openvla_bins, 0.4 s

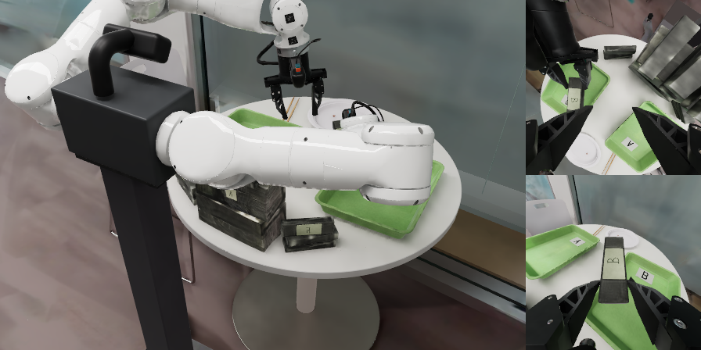R 216 -75 1283, 4 0 100, 99 -13 -4, 41. L 91 -153 1232, 16 81 57, -98 18 3, 61. Camera 922, -1 -80 -60

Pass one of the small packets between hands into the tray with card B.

188 147 188 119 170 180 92 71 143 111 139 182 188 219
